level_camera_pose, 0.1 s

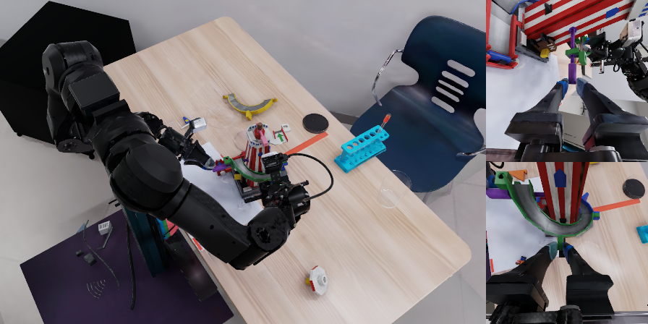R 72 991 616, -23 72 65, 94 0 33, 9. L -71 979 666, 85 32 -43, 14 -91 -40, 13. Camera 1094, 1 82 57, 100 -1 0
R518748404477572565594500533009 L482745416585532457514409460013

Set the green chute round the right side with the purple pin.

R518748404477572565594500533000 L483744416583538460517414452000
